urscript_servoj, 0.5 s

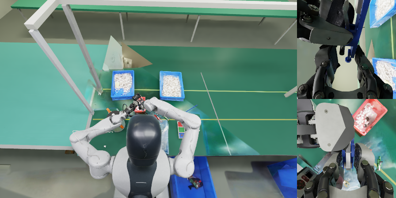R joints 16 -68 -4 -88 5 21 56, 515 35 335, 40 39 -83, 71 -70 1, 24. L joints 25 -39 -8 -100 118 16 -8, 543 65 335, 72 -69 2, 5 3 -100, 30. Camera -108 -20 1408, 55 -1 -84, 2 -100 2
servoj([0.2801, -1.1783, -0.0742, -1.5417, 0.0923, 0.3671, 0.9792]) # right
rq_move(204) # right
servoj([0.4331, -0.6887, -0.1399, -1.7452, 2.0556, 0.2829, -0.1413]) # left
rq_move(192) # left

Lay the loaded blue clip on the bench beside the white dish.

servoj([0.2811, -1.1762, -0.0736, -1.5387, 0.0922, 0.3649, 0.9798]) # right
rq_move(255) # right
servoj([0.4271, -0.6794, -0.1445, -1.7571, 2.0489, 0.2772, -0.1378]) # left
rq_move(134) # left
